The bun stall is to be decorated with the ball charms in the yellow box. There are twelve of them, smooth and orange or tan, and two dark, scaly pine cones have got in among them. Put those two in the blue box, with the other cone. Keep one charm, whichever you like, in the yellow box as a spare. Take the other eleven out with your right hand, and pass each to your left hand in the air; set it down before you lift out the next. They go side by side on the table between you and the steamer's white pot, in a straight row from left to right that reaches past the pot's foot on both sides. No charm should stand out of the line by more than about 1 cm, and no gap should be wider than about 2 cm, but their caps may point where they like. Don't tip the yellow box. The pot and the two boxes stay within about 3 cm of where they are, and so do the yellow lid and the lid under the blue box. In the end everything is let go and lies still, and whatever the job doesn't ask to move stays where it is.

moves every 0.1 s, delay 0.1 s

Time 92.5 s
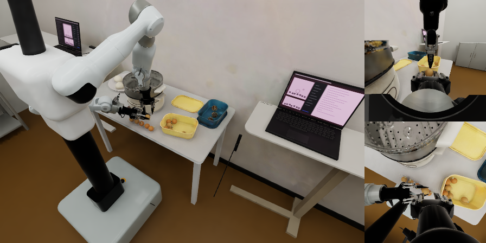C543 R446701477500600500600500496044e469549431 L443710480595531493493501400035e288668462

R516498501501498500500 L468508512500504501490
R520502501501498499500 L466508512499504501490
R521504500500498500500 L466507512499504500490
R522507500500498500500e497500503 L465509513499504501490
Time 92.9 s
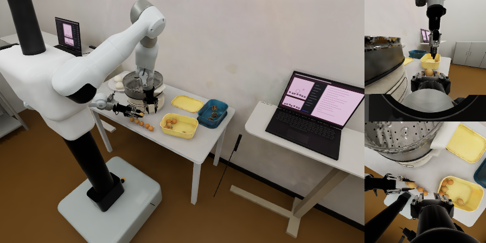C543 R452701478500600501600500501044e471549429 L431711486594530487486501401035e280663467

R523509499500498500500e495499506 L465510513499503501490
R525508499499497499500 L466508513500503501490
R525507502500497499500 L466509512499504501490
R523509500500497500500 L466508513499504501490
